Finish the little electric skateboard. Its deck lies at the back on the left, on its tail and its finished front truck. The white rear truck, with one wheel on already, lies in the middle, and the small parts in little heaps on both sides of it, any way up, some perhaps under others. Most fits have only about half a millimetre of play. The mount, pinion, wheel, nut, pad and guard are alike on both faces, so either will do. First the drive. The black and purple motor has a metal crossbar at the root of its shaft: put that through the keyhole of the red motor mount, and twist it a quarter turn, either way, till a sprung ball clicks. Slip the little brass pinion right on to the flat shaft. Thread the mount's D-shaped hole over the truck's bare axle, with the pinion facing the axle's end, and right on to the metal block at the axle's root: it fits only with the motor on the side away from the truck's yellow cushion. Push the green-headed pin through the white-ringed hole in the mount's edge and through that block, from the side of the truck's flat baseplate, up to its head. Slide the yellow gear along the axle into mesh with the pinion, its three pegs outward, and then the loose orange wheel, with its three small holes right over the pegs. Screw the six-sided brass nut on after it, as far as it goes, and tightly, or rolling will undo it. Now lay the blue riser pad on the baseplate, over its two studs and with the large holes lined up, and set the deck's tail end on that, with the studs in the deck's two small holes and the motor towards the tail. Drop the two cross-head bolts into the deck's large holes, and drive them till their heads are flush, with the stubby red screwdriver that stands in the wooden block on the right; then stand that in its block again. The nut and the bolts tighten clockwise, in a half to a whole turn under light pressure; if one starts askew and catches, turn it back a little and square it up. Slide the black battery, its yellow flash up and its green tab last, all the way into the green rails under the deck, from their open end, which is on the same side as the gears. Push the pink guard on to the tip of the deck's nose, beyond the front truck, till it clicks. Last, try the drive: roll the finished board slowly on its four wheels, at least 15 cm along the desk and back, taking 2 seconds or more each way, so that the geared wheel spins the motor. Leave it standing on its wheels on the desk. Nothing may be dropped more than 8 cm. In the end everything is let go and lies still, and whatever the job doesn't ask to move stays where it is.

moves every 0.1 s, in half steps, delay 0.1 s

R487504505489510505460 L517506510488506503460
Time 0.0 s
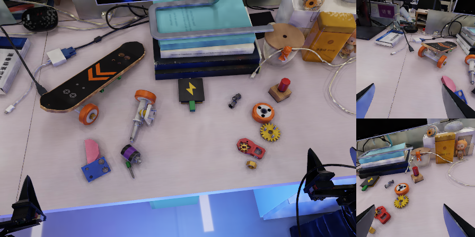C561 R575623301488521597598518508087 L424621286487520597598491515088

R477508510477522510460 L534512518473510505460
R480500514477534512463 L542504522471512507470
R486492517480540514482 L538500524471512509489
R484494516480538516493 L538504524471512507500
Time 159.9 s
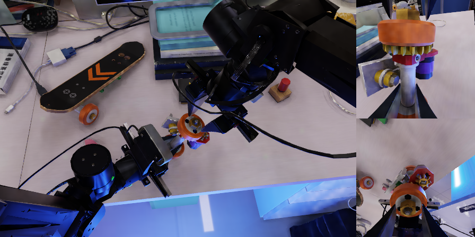C561 R509613311461592495561522424032 L502634311579519558555520419018

R494502499498498500468
R496502498498498500481
R496502498500500500481
R496502498500500502481
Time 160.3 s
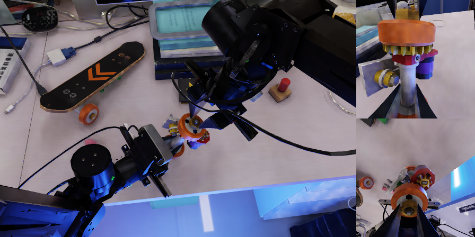C561 R509613311462592495561521424020 L502634311579519558554520419018

R496502498486528501490
R496500498474558499490
R496498498464580498490
R496498498462586498490
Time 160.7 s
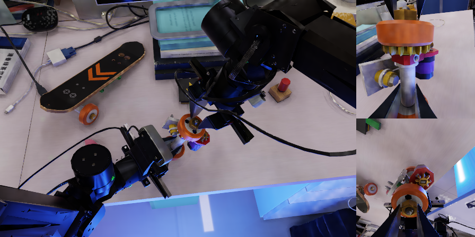C561 R509614311462592495541512409020 L502635311580520557554519418018

R498498498474558499490 L500496502
R498498500486530501490
R500498500494514501490
R500498500496510502490
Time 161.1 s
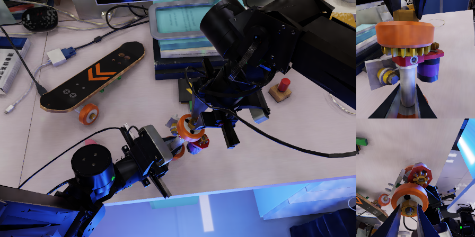C561 R509614311462592494519502402020 L502635311580520557554519418018

R500498500496508502490
R500498500496506502490
hold
hold
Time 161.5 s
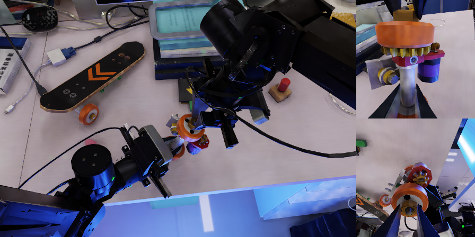C561 R509614311461592494517501401020 L502634311579520557554519418018

hold
hold
hold
R500500498500500500514
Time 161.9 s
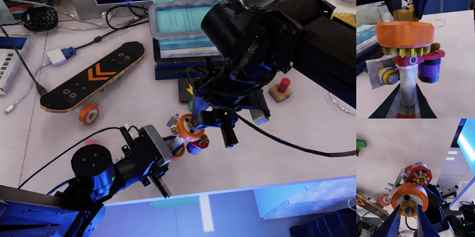C561 R509614311461592494516500401020 L502634311579520558554519418018

R500500498500500500512
R500500500502498500510
L500508496
L500508496
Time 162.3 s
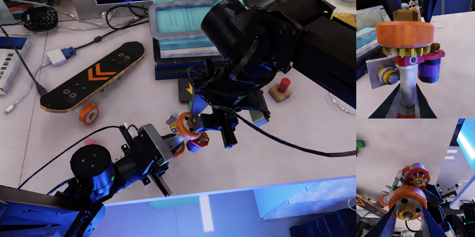C561 R508614311460592493515499401031 L502633312579518559555521419018

L500508496
R510470501502496502537 L500506496
R520442500501496506537
R520444500499496508524
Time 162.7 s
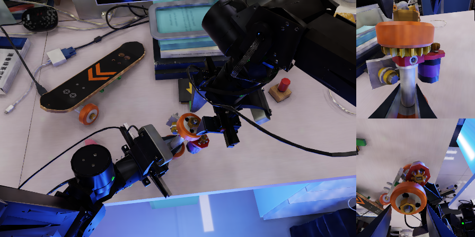C561 R510609311459591494517501401062 L502634311579519558555520419018

R509462491496490518506 L493476493504516496490
R496472483493482529500 L487450487511532493490
R488468481492480537500 L486432480515540492490
R488466483494478540500 L488432477515542492490
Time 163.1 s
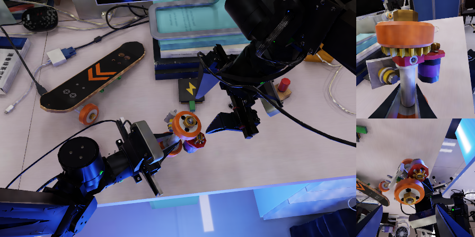C561 R511602309447584487524501403067 L500626311587513547544523413018

R489478489519456530500 L496464479545532513490
R492490495542436522500 L501492488575520530490
R496496500558426518500 L503506494594512540490
R498496500560424518500 L500508498598510540490
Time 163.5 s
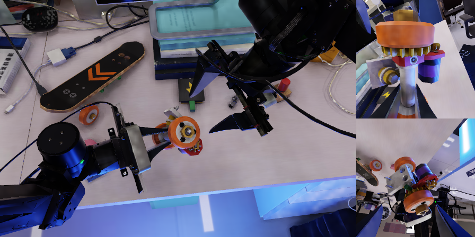C561 R510600308440578483553523418067 L499620308593508536524561424018

R498498500562422519500 L500508500600508541490
R496498500562422519500 L500506500602508541490
R496498502562422519500 L495482491570520521490
R496496500562422519500 L488458485538532504490
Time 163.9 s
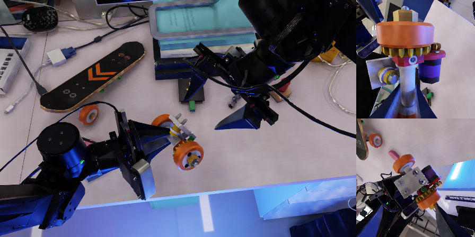C561 R511600308440578484578553465067 L499619308594508533502596471018

R496496500541448512500 L492464485514526497490
R494488497516470516500 L492468485506524497490
R493482493502484520500 L494472485504524498490
R491482491498488522500 L491466487504524496490
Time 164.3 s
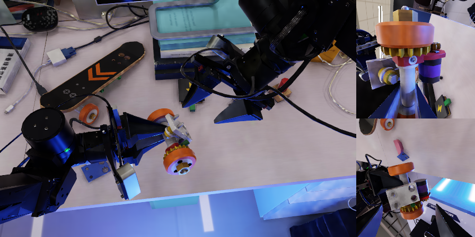C561 R510599307437575482577564495067 L497610306599502517501598481018

R495488493496492516500 L493482491500514498490
R493482493498488522500 L499498494494508499490
R491476489495486526500 L500504500492502501490
R493480491496488522500 L500506502492500501490
